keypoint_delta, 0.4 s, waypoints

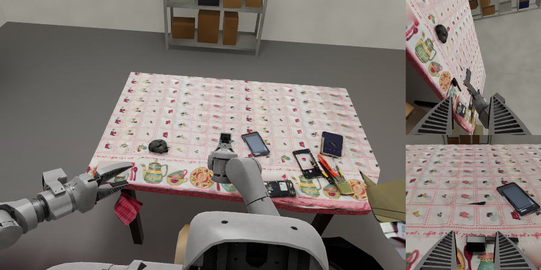R 106 889 785, 7 70 71, 100 0 -10, 66. L -201 726 568, 64 33 69, 26 -94 21, 61. Camera 988, 3 70 71, 100 -4 0

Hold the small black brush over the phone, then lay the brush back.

done
